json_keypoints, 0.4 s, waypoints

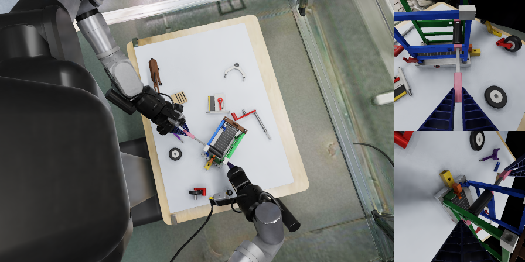R 329 -47 92, -20 63 -75, -23 71 66, 0. L 210 102 89, 53 -58 -61, -74 -68 0, 13. Camera 211 -50 995, 4 16 -99, 97 -24 0
{"right": {"points": [353.0, -122.7, 182.2, 330.9, -54.0, 85.8, 326.2, -39.8, 99.1]}, "left": {"points": [145.7, 172.3, 162.0, 197.6, 91.2, 88.6, 221.8, 113.5, 88.5]}}

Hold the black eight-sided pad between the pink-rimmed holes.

{"right": {"points": [352.9, -122.6, 182.1, 330.7, -53.8, 85.8, 326.0, -39.6, 99.1]}, "left": {"points": [149.8, 164.7, 161.6, 206.8, 88.1, 88.3, 221.5, 101.6, 88.3]}}
